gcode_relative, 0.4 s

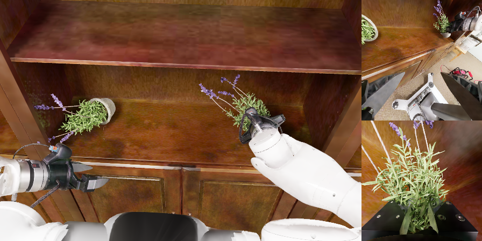R 584 -273 86, 84 -7 -53, 25 -82 51, 21. L 349 209 105, 46 -65 -61, -60 -73 33, 86. Camera -138 -48 885, 67 3 -74, 5 -100 0

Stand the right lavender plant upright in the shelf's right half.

T1 G91 G1 X-0.3 Y0.1 Z10.7 A10.8 B-11.2 C-2.7 S0.4
